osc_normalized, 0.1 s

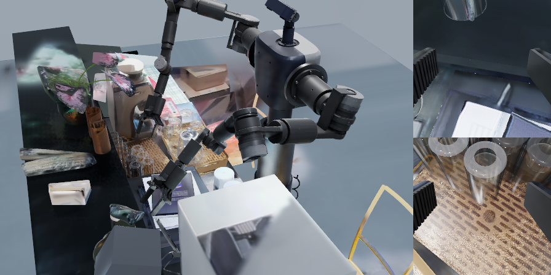R 527 -323 158, 48 46 -74, 69 -73 -1, 73. L 653 251 234, 72 22 -66, 23 -97 -8, 74. Camera 868 1475 1382, -28 -78 -56, -94 34 0

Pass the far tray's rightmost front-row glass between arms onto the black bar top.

[0.000, 0.000, 0.000, 0.000, 0.000, 0.000, -1.00, 0.000, 0.000, 0.000, 0.000, 0.000, 0.000, -1.00]
